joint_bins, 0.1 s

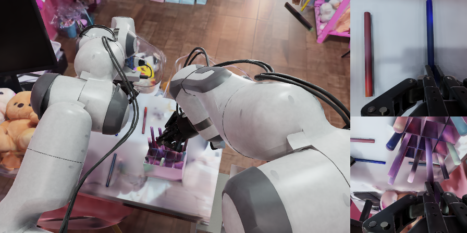R joints 61 5 -32 -136 68 137 -128, 419 103 174, -7 64 -76, -98 -20 -7, 9. L joints -4 62 17 -60 -15 91 5, 624 319 15, -50 -6 -87, -12 99 0, 9. Camera -89 -66 969, 60 15 -79, 24 -97 0

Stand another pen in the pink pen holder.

127 133 128 129 133 127 123 0 127 125 128 125 129 129 129 0
